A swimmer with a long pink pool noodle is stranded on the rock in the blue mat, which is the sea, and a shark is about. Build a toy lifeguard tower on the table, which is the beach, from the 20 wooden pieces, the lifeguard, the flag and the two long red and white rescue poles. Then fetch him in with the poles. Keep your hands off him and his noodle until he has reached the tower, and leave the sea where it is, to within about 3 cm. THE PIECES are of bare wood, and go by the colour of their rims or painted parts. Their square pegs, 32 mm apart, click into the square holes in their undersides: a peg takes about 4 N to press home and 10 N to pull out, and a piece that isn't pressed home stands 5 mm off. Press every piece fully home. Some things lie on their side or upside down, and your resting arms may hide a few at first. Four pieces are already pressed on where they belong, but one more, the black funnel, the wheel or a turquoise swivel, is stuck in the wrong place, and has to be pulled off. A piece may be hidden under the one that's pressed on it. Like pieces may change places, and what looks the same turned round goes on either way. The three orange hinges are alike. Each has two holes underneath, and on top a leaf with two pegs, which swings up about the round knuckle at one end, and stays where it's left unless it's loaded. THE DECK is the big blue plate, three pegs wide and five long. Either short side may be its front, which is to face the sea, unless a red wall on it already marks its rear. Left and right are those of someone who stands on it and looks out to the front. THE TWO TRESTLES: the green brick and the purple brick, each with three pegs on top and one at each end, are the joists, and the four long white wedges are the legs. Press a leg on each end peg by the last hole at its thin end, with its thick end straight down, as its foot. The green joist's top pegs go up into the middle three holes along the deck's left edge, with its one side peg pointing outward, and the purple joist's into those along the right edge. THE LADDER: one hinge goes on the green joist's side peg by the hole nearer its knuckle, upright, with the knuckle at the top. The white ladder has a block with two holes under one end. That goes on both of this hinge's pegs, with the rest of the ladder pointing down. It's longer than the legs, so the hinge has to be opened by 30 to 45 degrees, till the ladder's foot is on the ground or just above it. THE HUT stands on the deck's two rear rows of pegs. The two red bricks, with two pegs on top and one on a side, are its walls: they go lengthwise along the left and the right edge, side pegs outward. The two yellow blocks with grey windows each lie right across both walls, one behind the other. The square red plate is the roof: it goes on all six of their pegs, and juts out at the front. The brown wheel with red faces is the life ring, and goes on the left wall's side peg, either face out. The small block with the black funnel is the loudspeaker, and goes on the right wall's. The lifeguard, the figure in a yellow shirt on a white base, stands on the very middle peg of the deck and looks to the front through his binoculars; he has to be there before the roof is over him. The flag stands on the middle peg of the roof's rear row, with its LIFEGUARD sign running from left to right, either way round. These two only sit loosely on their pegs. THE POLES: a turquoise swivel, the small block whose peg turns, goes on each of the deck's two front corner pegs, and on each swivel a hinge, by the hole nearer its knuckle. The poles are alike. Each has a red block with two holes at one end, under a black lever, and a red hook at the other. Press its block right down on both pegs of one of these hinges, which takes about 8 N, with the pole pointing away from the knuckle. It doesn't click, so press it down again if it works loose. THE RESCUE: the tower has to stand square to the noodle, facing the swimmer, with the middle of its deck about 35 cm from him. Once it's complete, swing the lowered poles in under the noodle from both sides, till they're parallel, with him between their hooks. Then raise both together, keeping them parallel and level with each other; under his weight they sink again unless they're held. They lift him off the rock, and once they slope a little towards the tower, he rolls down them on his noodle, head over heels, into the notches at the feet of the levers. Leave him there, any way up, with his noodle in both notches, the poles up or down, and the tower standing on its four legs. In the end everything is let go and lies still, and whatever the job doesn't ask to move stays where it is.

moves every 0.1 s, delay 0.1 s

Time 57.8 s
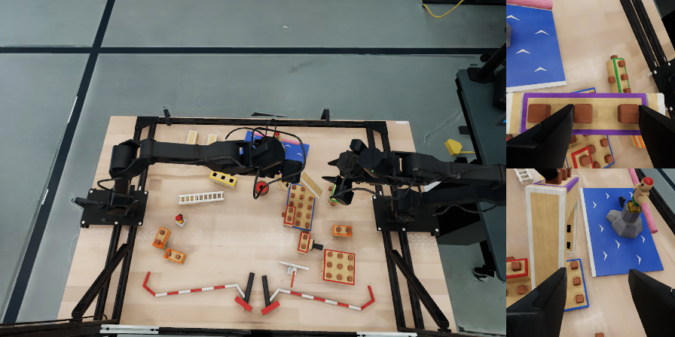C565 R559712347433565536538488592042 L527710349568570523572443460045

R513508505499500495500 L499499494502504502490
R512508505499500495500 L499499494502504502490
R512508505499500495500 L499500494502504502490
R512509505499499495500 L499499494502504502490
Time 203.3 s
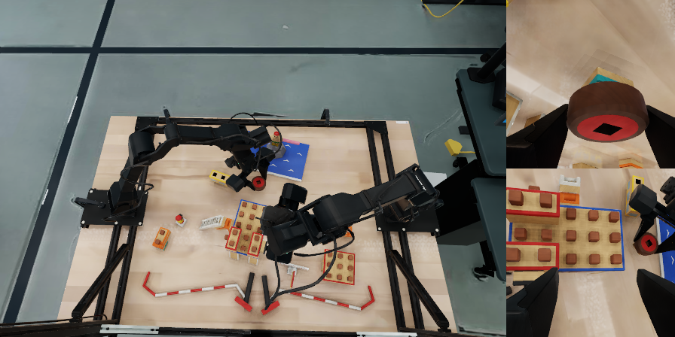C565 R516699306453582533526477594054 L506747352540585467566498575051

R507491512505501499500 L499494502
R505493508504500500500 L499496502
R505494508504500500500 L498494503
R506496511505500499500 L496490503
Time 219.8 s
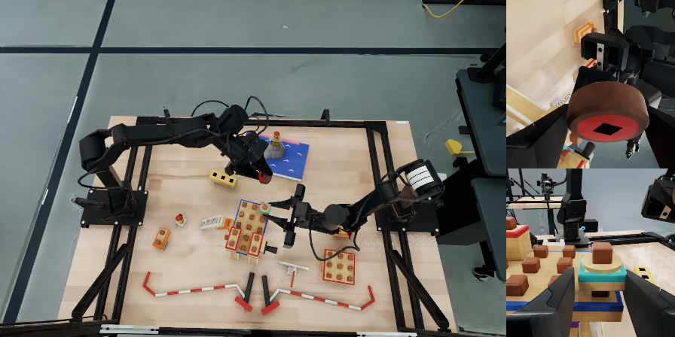C565 R512722319403502525525499597031 L510704341575545451548412493051

R500504500
R500505500
R500504500
R500502501
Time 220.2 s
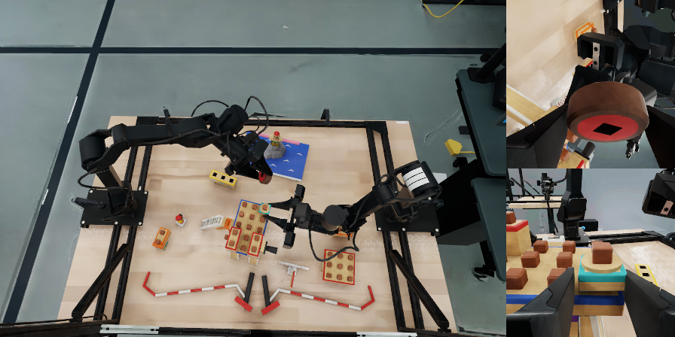C565 R512723319403502525525499597031 L510704341575545451548412493051

hold
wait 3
R500501500500501500514
R500501499500501500505
hold
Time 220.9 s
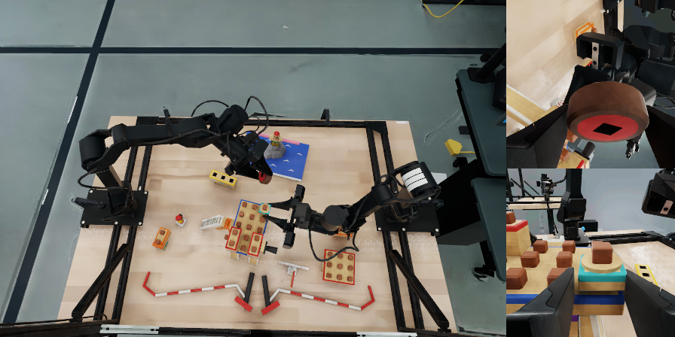C565 R512723319403502526526499597035 L510704341575545451548412493051

hold
hold
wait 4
R500497501
R500495500
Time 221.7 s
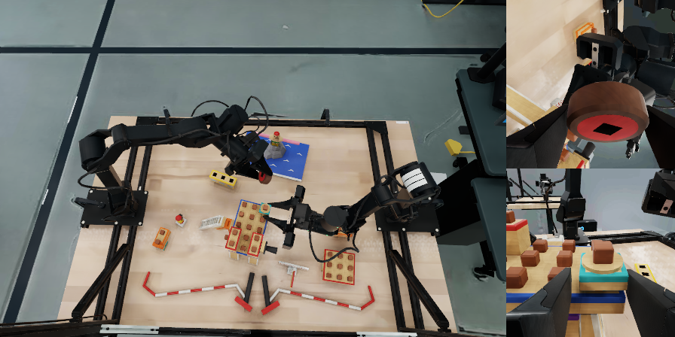C565 R512723319403502526526499597035 L510704341575545451548412493051

R500495500
R500497500
R500499500500499500465
R500499501500500500465
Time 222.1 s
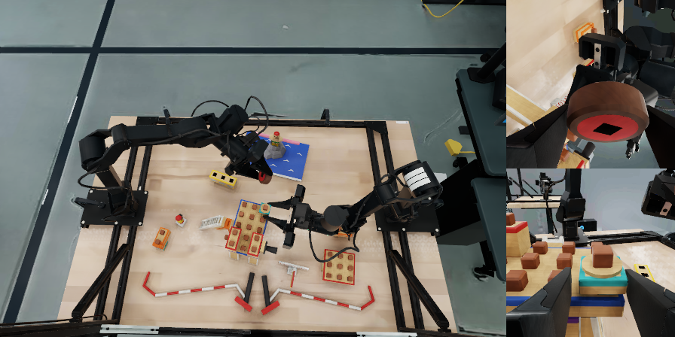C565 R512723319403502526526498597031 L510704341575545451548412493051

R500499501500500500470
R500499500500500500471
R500499500500500500471
hold
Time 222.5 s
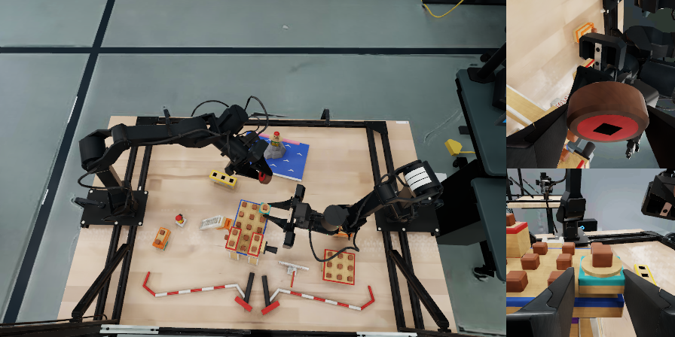C565 R512722319403503526526498597031 L510704341575545451548412493051

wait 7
R500503500499500498490
R500508500498500495490
R500509500498500495490
R501508500499500496490
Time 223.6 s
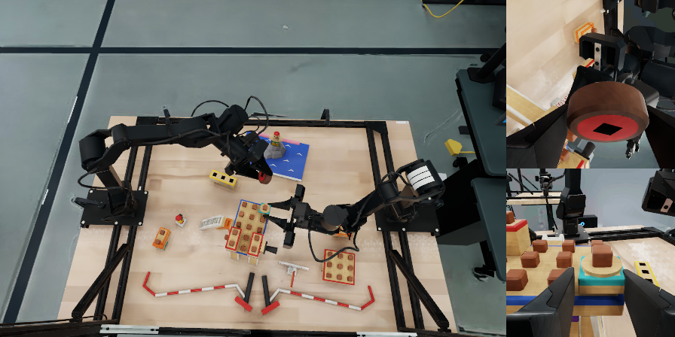C565 R512723319404506526526499597031 L510704341575545451548412493051

R501509501501500497490
R502510501501500497490
R502511500501500496490
R503512501501500496490
